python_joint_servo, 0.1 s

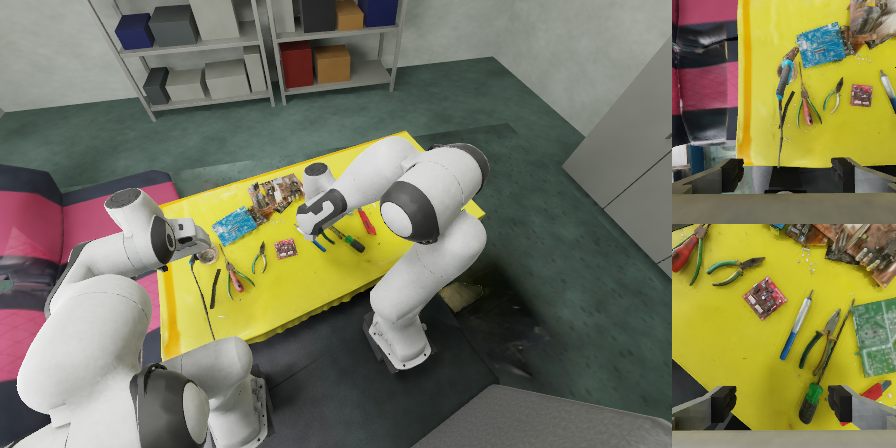R joints 15 -8 2 -156 0 148 16, 380 -165 183, 0 -1 -100, 72 -70 1, 78. L joints 0 -39 0 -159 0 121 44, 330 282 314, 1 0 -100, 2 -100 0, 78. Camera -220 34 1056, 54 -23 -81, -40 -92 0
right.servo_j([0.260, -0.148, 0.036, -2.731, -0.001, 2.587, 0.282])
right.gripper.move(0.078)
left.servo_j([0.003, -0.674, 0.004, -2.777, 0.004, 2.114, 0.772])
left.gripper.move(0.078)

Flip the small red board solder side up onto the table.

right.servo_j([0.293, 0.056, 0.059, -2.629, -0.013, 2.672, 0.131])
